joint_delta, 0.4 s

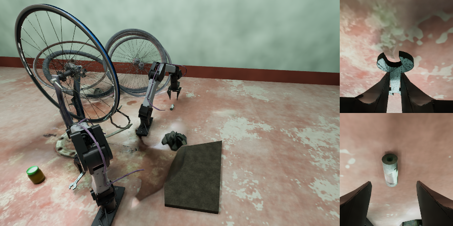R joints -112 123 102 -68 3 -18, -164 -659 77, -5 1 -100, -100 7 5, 58. L joints -45 74 50 -60 -2 57, 168 195 97, 11 -4 -99, -97 19 -11, 13. Camera -335 727 817, 12 -83 -54, -99 -15 0

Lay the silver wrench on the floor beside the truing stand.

R508514489501489493501 L545751561567470427487
